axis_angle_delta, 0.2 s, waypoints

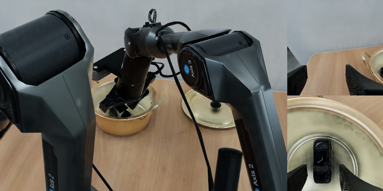R 377 170 25, 15 26 -95, 85 -52 0, 49. L 289 335 159, 94 15 -31, 9 -98 -20, 60. Camera -269 -5 590, 77 15 -62, 19 -98 0

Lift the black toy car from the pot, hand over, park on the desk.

right position: 0.0 0.0 -0.2; rotation: 0.68 -0.18 0.71 0.4; gripper: 5.0
left rotation: 0.27 0.60 -0.76 0.1; gripper: 6.1
